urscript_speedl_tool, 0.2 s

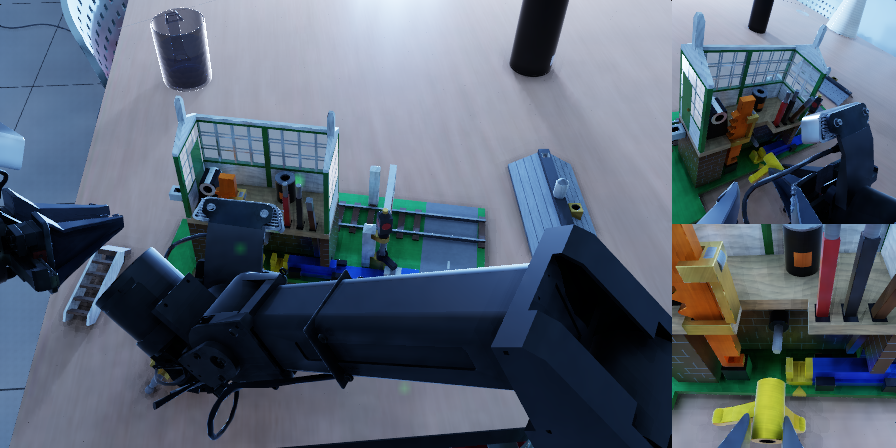R -87 539 451, 9 49 87, 99 8 -14, 14. L -202 416 410, 76 24 61, 66 -27 -71, 26. Camera 601, 0 72 70, 100 0 0

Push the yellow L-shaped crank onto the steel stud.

speedl(in_tool([0.003, -0.009, 0.032, -0.01, -0.03, -0.04]), a=5) # right
rq_move(255) # right
speedl(in_tool([-0.002, -0.015, -0.034, 0.11, 0.07, 0.46]), a=5) # left
rq_move(179) # left
